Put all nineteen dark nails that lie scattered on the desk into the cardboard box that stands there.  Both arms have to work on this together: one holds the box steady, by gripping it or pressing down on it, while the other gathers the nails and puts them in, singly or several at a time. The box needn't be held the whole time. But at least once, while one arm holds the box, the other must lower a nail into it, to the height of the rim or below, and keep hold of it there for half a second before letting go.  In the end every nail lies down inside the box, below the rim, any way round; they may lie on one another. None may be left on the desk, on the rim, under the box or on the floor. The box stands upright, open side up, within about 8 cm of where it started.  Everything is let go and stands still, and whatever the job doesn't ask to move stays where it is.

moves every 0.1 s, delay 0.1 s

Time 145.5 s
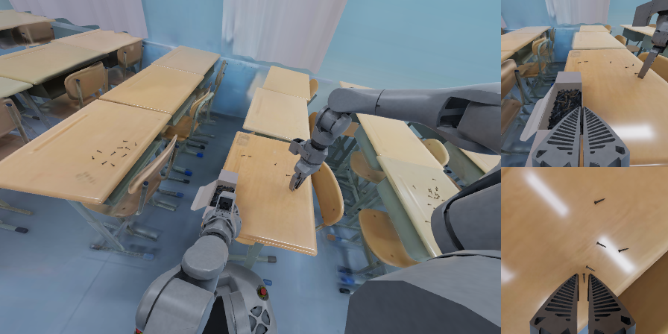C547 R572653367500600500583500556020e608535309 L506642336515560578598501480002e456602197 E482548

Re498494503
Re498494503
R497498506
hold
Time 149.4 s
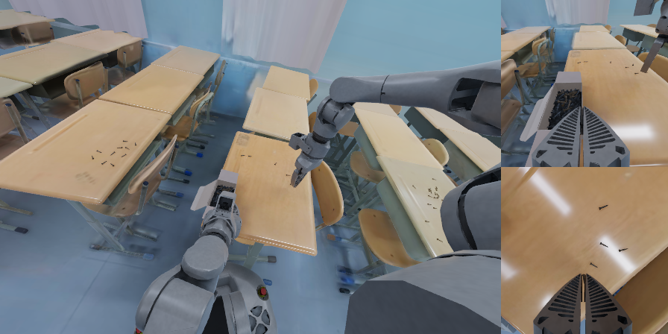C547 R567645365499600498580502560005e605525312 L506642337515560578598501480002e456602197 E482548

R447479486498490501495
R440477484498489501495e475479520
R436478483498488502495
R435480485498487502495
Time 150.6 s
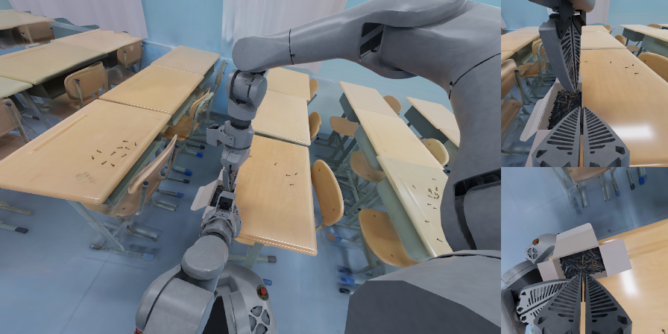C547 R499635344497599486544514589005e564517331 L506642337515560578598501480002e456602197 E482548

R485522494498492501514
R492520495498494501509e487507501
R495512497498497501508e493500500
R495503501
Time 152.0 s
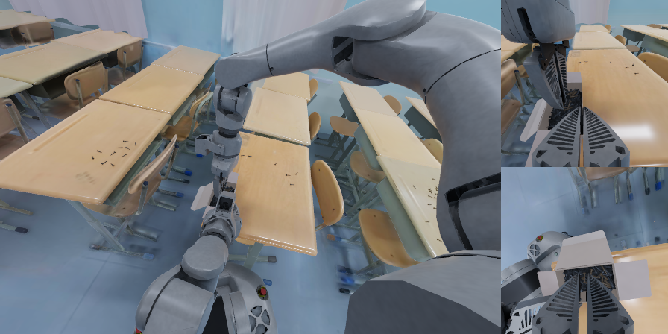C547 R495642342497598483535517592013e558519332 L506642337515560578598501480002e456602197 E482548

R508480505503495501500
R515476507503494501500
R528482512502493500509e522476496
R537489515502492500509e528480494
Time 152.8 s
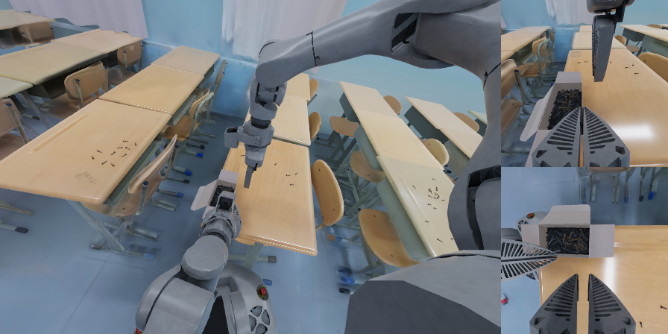C547 R525635355501600491514509599020e580509326 L506642336515560578598501480002e456602197 E482548

R557502524503492502500e548504479
R556507526503491502500e544510478
R559515522502492502500
R557517523503493502500
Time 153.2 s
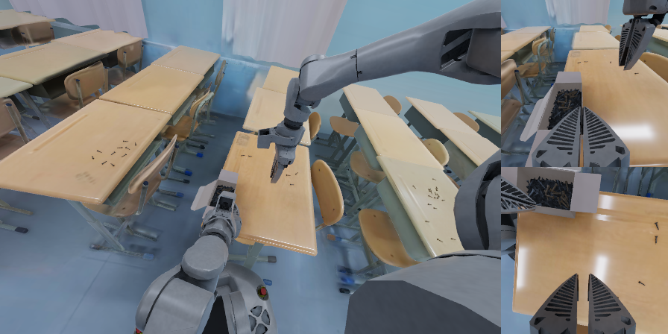C547 R551639364501600495500505600020e597510318 L506642336515560578598501480002e456602197 E482548

R549514522503494502500
R542512520503494502500
R528508515502495501500
R517505509501496501500e512513490
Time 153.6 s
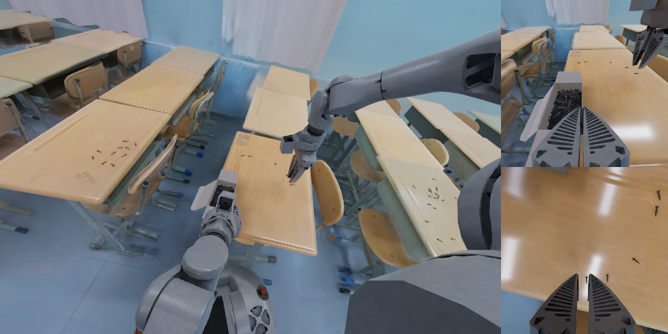C547 R569644372501600499491501600020e605514311 L506642336515560578598501480002e456602197 E482548

R508507504e509515494
R503513497
R500510497
R499504500
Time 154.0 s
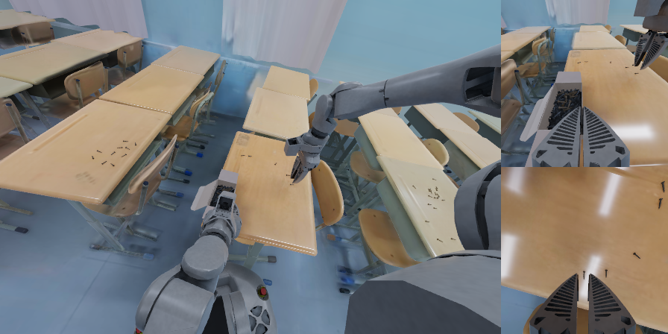C547 R571647372500600500489500599020e607517310 L506642336515560578598501480002e456602197 E482548

R499500502
R498500502
R498500501
hold
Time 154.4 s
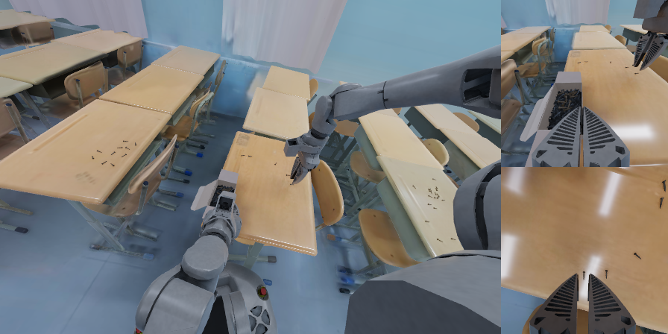C547 R571647372500600500489500599020e607518310 L506642336515560578598501480002e456602197 E482548

hold
R499506501
R499511501
R500510499
R500509499
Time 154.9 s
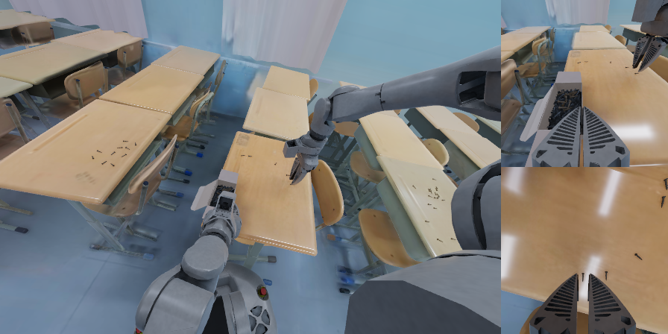C547 R571650373500600500489500599020e607519311 L506642336515560578598501480002e456602197 E482548

R499509500
R500506499
R500505499
R500505500
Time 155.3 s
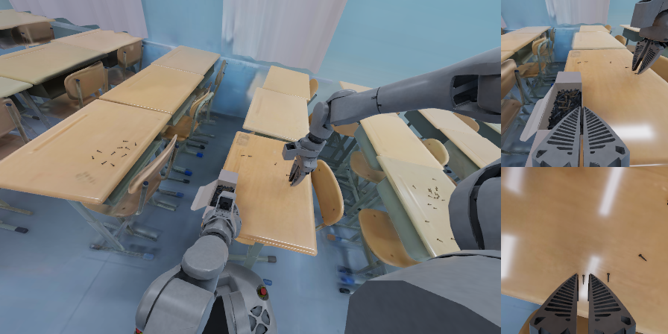C547 R571652373500600500489500599021e606520311 L506642336515560578598501480002e456602197 E482548

R499505500
R499504500
R499503500
hold
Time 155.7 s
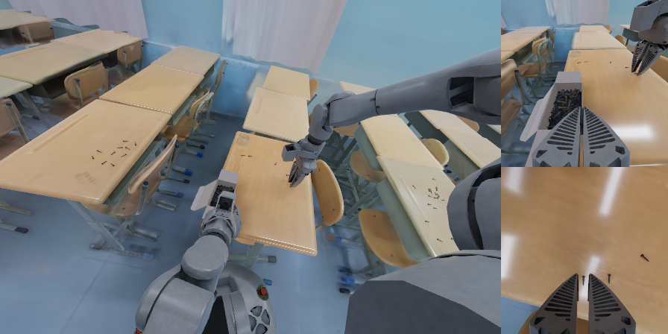C547 R571654373500600500489500599021e606521312 L506642336515560578598501480002e456602197 E482548

hold
hold
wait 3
R500500500500500500479
R500500500500500500479
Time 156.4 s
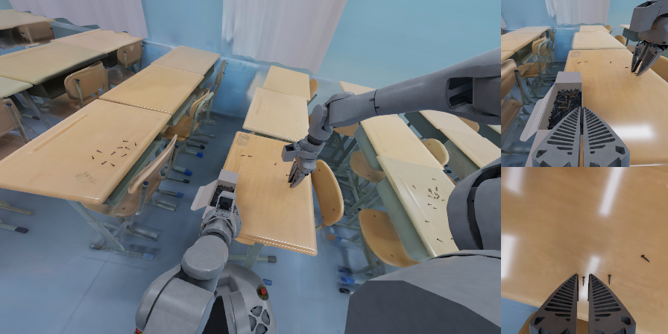C547 R571654373500600500489500599006e606521312 L506642336515560578598501480002e456602197 E482548

R500500500500500500494
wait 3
R500499500
R500497500
R500492500
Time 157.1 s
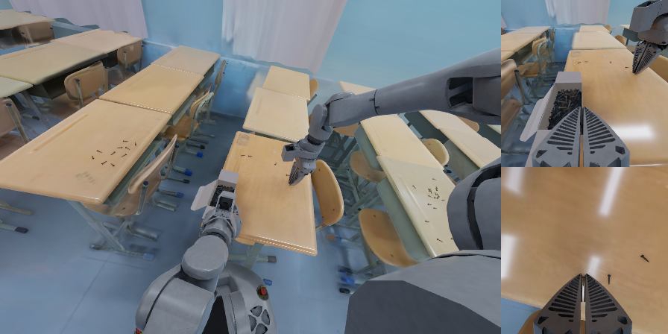C547 R570653373500600500489500599003e606520312 L506642336515560578598501480002e456602197 E482548

R501487499
R503491499
R503490501e505499495
R504488500
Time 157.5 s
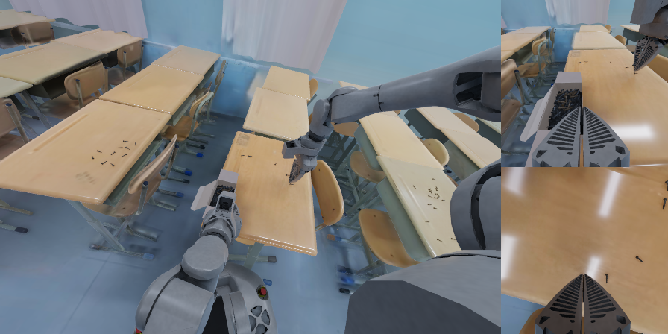C547 R570649372500600500488500599000e607519311 L506642336515560578598501480002e456602197 E482548

R500500500
R500500500
R501500498
R502498499
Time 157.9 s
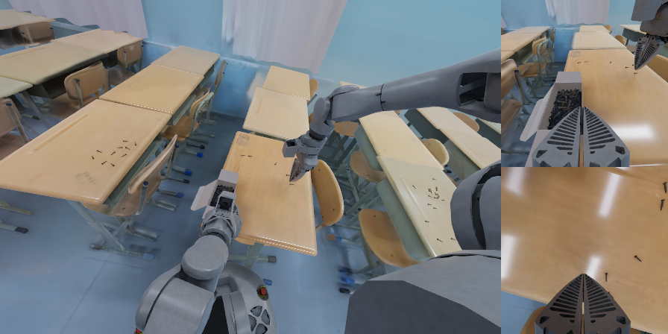C547 R570648373499600500488500599000e607519310 L506642336515560578598501480002e456602197 E482548

R503500499
R503500499
R503501499
R505499499499500500522
R508497499499500500522
R505497501500500500517
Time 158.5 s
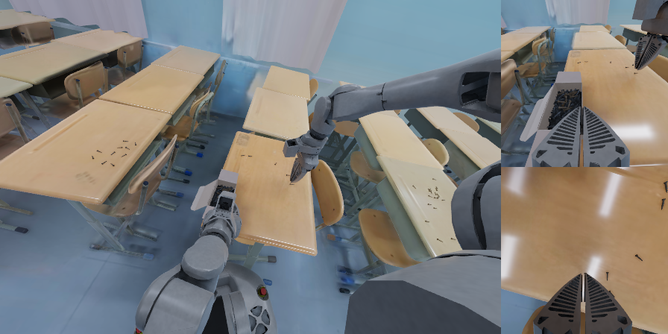C547 R571647372500600499489501599018e608519310 L506642336515560578598501480002e456602197 E482548

R501498501
hold
hold
hold
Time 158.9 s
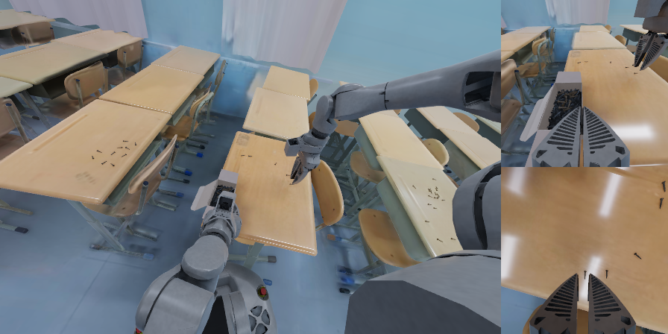C547 R571647372499600499489501599020e608519309 L506642336515560578598501480002e456602197 E482548

hold
R501503501
R500506501
R499507502
R497506502
R496505501
R496504501
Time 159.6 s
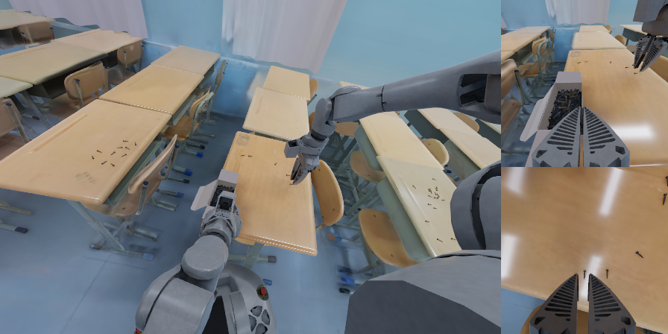C547 R572649372500600499489501599020e607520310 L506642336515560578598501480002e456602197 E482548

R497504501
R497504501
R497504500
R496504501
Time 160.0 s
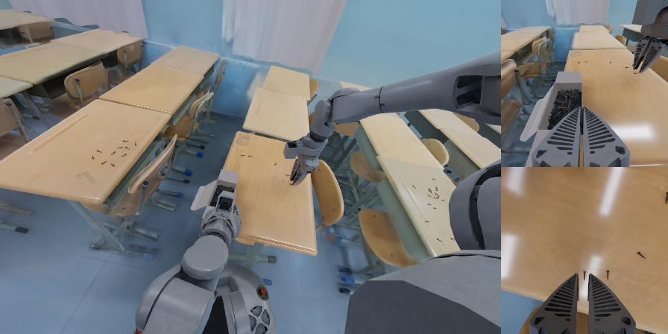C547 R572651373500600499489501599020e607520310 L506642336515560578598501480002e456602197 E482548

R496504501
R497503500
R497503500501500500500
R497503501
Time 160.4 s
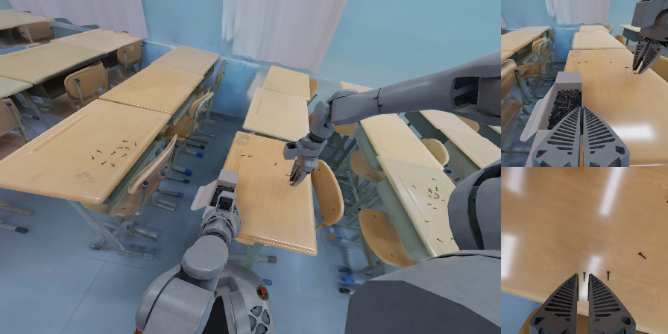C547 R571652373500600500489500599020e607521311 L506642336515560578598501480002e456602197 E482548

R498503499
R499503499
R499503500
R498504500
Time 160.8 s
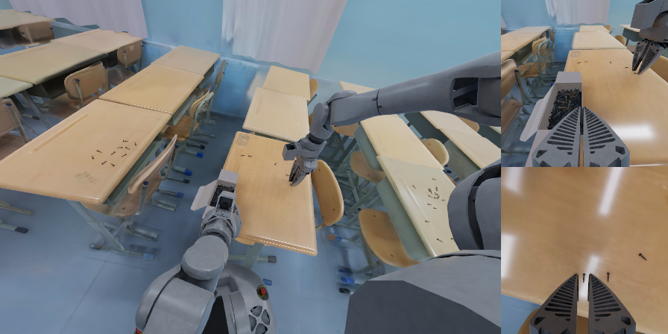C547 R572653373500600500489500599020e607521311 L506642336515560578598501480002e456602197 E482548

R498503500
R498502500
R498502501
R498502501
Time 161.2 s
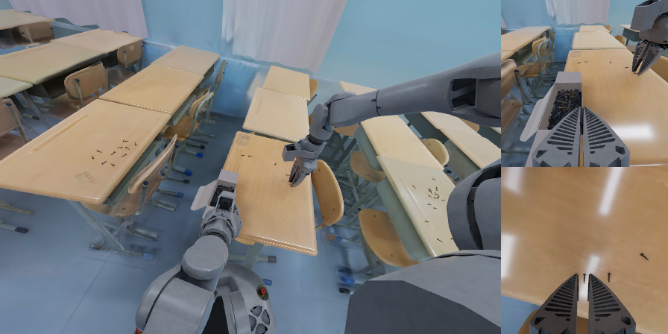C547 R572653373501600500489500599020e607522311 L506642336515560578598501480002e456602197 E482548

R497502501
R497501500
hold
hold
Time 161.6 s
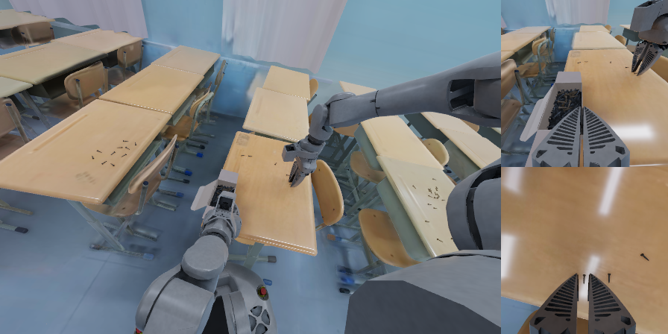C547 R571654373500600500489500599020e606522311 L506642336515560578598501480002e456602197 E482548

hold
R498501501
R497501501
R498501500
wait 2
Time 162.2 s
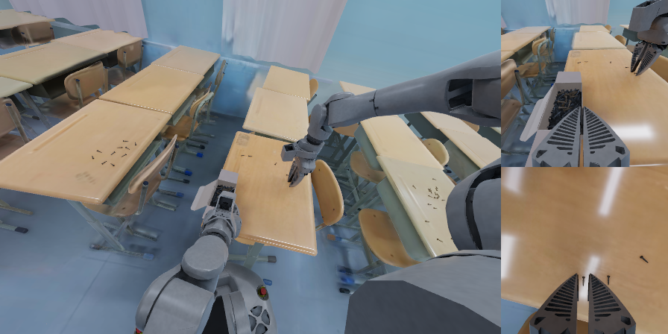C547 R570654373500600500489500599020e606522312 L506642336515560578598501480002e456602197 E482548

R500501500
R500501500500500500479
R501501500500500500479
R501501500500500500494
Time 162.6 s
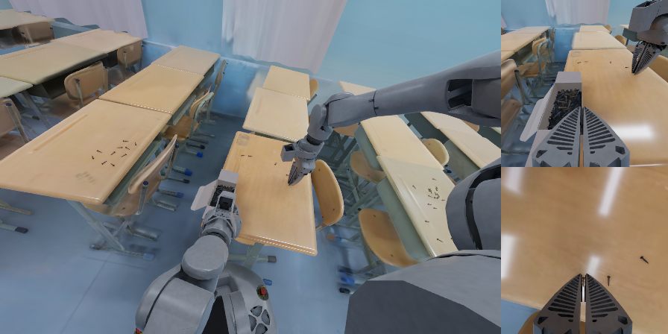C547 R570654373500600500489500599005e606522311 L506642336515560578598501480002e456602197 E482548

R501501500500500500495
R501501500500500500495
hold
R500499500
R500498500
R500492500
R501486501
R501490502
R501490502
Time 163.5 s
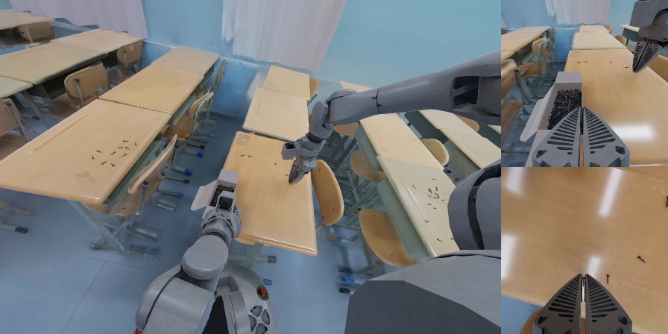C547 R570651373500600500489500599005e607520311 L506642336515560578598501480002e456602197 E482548

R502487500
R501489501
R501494501
R501498500
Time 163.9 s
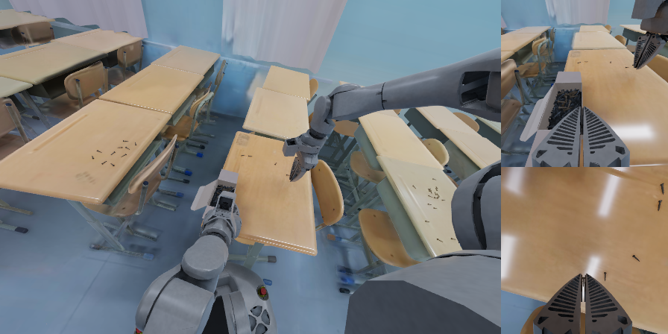C547 R570647373500600500489499599005e607519310 L506642336515560578598501480002e456602197 E482548

hold
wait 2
R495498498499501500495
R490496495498502500495
R473490490498503500495
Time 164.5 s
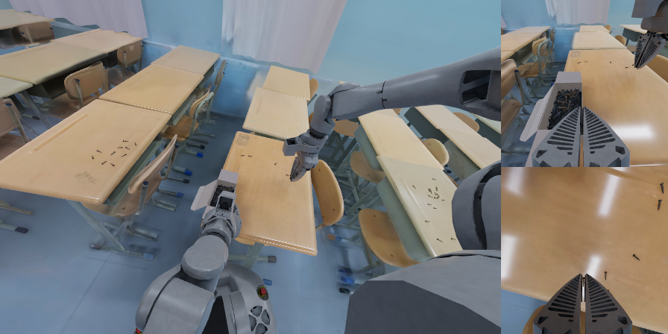C547 R569646372500600499490501600005e606518311 L506642336515560578598501480002e456602197 E482548

R462486484497503500495
R450481480497502500495
R443478478498503500495
R440480476497503500495e474499519
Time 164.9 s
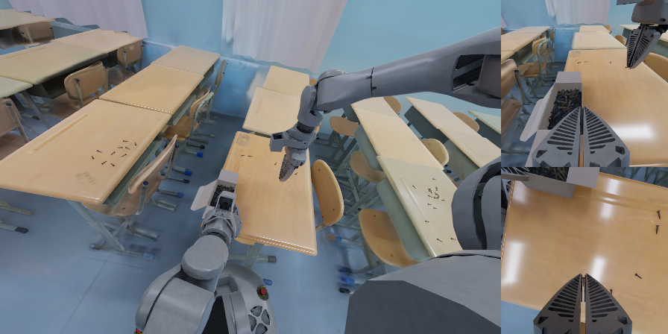C547 R549638365498600496495504600005e599516316 L506642336515560578598501480002e456602197 E482548

R441484474496503499495e470504521
R443495469495504499495
R441500469496504499495
R440504470496504499495
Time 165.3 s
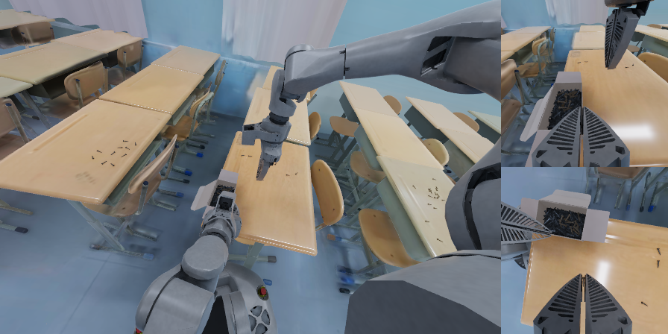C547 R523633355497600491501509600005e586517324 L506642336515560578598501480002e456602197 E482548

R440505470496503499495
R447507473496503499495
R453509476496503499495
R466516483496503499495
